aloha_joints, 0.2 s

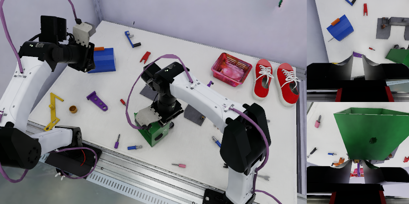R joints 58 111 98 -77 -2 -90, 218 -10 120, -3 2 -100, 53 85 0, 34. L joints 14 58 61 -49 16 16, 267 330 218, 72 -12 -68, -16 -99 0, 30. Camera -153 -67 800, 50 17 -85, 33 -94 1
[0.236, 1.012, 1.071, -0.848, 0.279, 0.271, 0.34, 1.006, 1.929, 1.707, -1.344, -0.039, -1.570, 0.39]

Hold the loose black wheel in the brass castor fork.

[0.236, 1.012, 1.071, -0.848, 0.279, 0.271, 0.34, 0.992, 1.933, 1.714, -1.354, -0.032, -1.576, 0.49]
